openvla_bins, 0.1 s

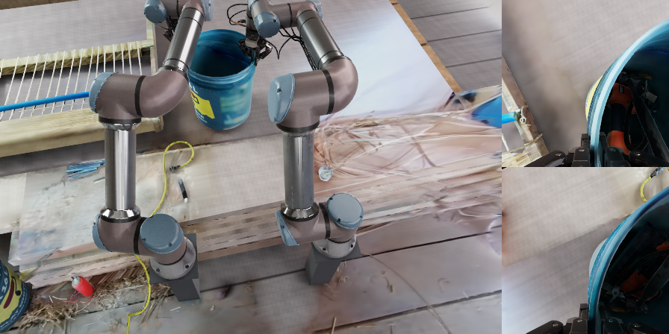R 13 -415 1496, -5 54 84, -97 -23 10, 12. L -267 -472 1533, 10 56 83, 96 15 -22, 12. Camera 1363, 0 -55 -83

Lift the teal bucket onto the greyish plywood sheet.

128 128 129 128 128 128 0 128 128 129 128 128 128 0
